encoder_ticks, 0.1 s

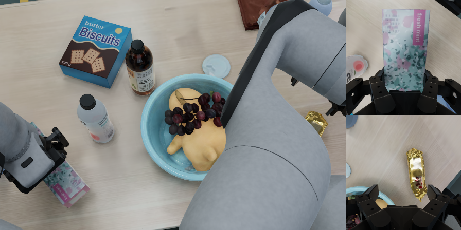R joints -58 -58 56 -163 49 111 -35, 313 -276 199, 0 0 -100, -79 -61 0, 85. L joints -39 -96 88 -175 84 88 64, 246 294 103, 2 -10 -99, -61 79 -9, 56. Camera 1 45 944, 37 -3 -93, -9 -100 0
1388,1383,2683,197,2607,3311,1646,85,1609,960,3044,54,3003,3053,2771,56

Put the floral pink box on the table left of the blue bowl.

1388,1383,2683,197,2607,3311,1646,85,1624,998,3123,52,3078,3110,2786,17
